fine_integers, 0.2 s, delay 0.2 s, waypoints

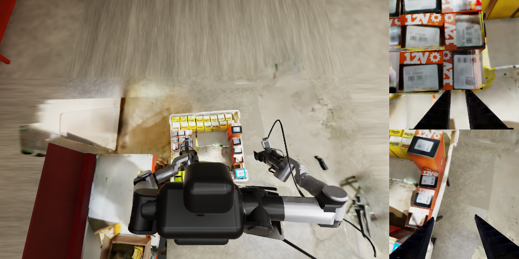R 304 -393 249, 55 17 -82, 31 -95 0, 69. L 338 73 60, 49 3 -87, 5 -100 0, 26. Camera 71 9 1450, 30 1 -95, 0 -100 -1
30429,-39296,24861,-28757,-4569,-9095,6921,33779,7318,6015,-30212,-807,-7996,2575

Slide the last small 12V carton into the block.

30456,-39290,24882,-28736,-4571,-9081,7004,34057,7225,6161,-30235,-721,-8067,2383
